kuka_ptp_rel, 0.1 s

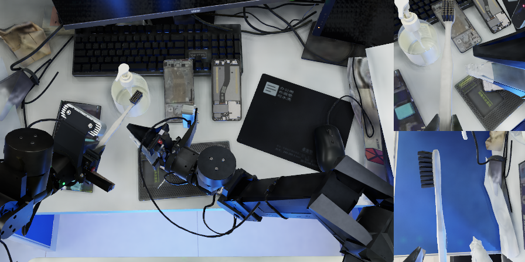R joints 54 105 42 63 -4 88, 287 101 179, 54 84 -2, -2 -2 -100, 40. L joints -26 49 42 -32 3 6, 256 167 193, 63 -40 -66, -54 -84 0, 10. Camera -2 -4 866, 39 -2 -92, -1 -100 1

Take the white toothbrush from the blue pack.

R: PTP_REL {A1 0.03, A2 0.15, A3 0.23, A4 -0.20, A5 0.03, A6 0.00}
R: GRIP(40.3)
L: GRIP(0.0)
